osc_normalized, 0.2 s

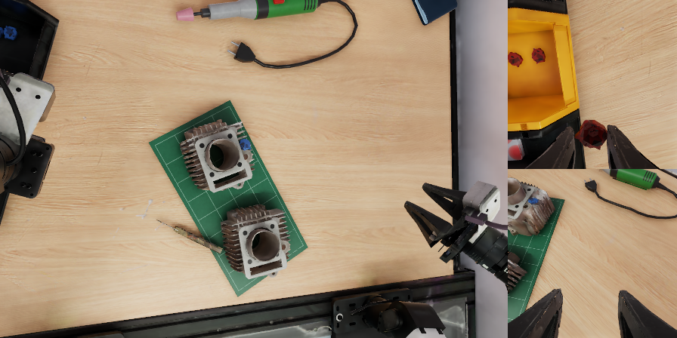R 255 -253 220, 60 48 -64, 63 -78 1, 41. L 338 328 142, 16 -6 -99, -33 -94 1, 22. Camera 306 207 714, 0 -33 -94, -2 -94 33

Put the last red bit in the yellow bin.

[0.000, 0.000, 0.000, 0.000, 0.000, 0.000, 0.09, 0.108, 0.137, -0.034, -0.001, 0.008, 0.011, 0.61]
